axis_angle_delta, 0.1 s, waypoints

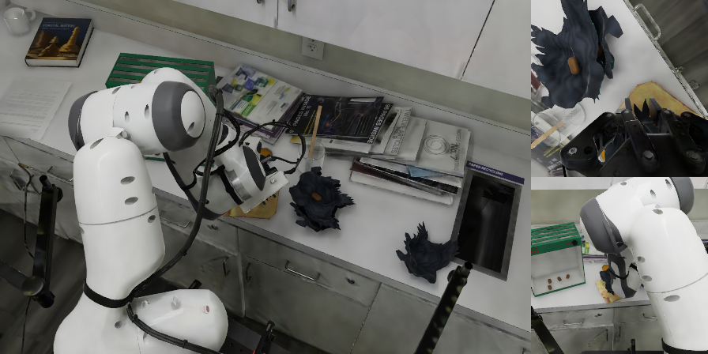R 552 79 85, 30 -24 -92, -77 51 -38, 30. Camera -135 -285 1227, 52 28 -80, 47 -88 0

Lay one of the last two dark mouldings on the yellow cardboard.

position: 0.5 0.2 -3.8; rotation: 0.97 0.18 -0.17 0.2; gripper: 0.0
